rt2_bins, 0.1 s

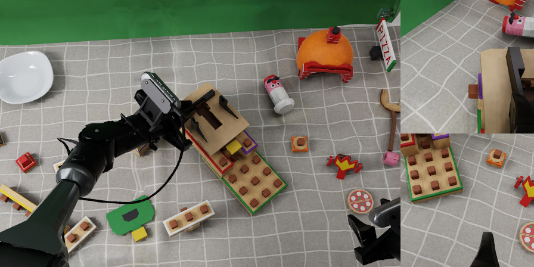R 243 -249 169, 66 24 -71, 34 -94 0, 57. L 487 37 103, 51 -70 -50, -81 -59 0, 10. Camera 94 41 929, 38 -3 -92, -7 -100 0

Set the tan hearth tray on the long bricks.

0 128 128 128 128 128 128 108 128 128 126 128 128 128 255
